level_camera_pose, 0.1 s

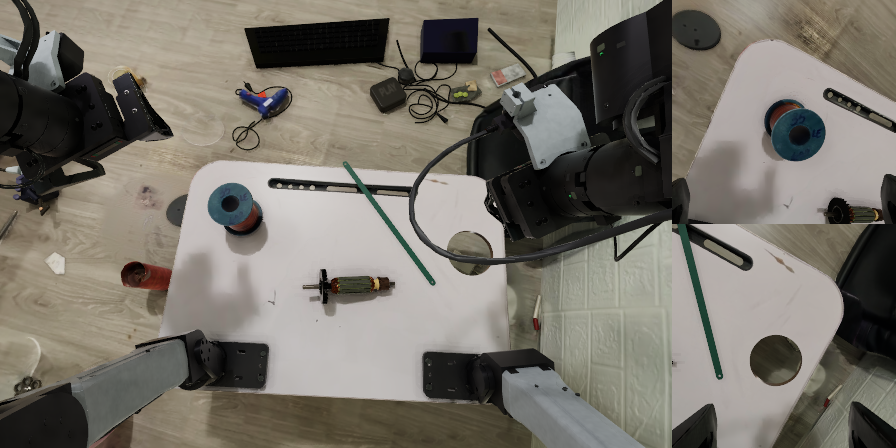R 206 379 141, -4 96 28, 91 -8 40, 65. L -258 358 194, 11 96 25, 90 -21 38, 98. Camera 871, -2 96 27, 100 2 0
R551595285496596528591492540065 L436589298511596525590479538098

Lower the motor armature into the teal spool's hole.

R544600281500597523580486559065 L437595298524596518573470561098
